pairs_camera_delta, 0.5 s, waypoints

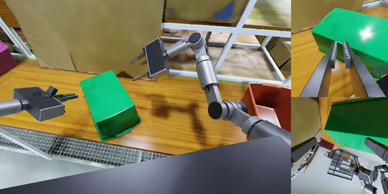R -60 -130 683, -81 29 50, 15 94 -30, 92. L -312 -5 601, 43 -16 89, 84 44 -33, 12. Base. Head -10 52. Camera 655, 0 -61 -79

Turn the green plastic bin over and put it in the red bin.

R: position x=-13 y=+38 z=+51 rotation rx=+0.4 ry=+0.1 rz=+0.1 | L: position x=-4 y=+41 z=+46 rotation rx=+0.2 ry=-0.2 rz=-0.4 grip=+1 | base forward=+0 left=+0 turn_left=+0.0 | head pan=+0.1 tilt=-0.1
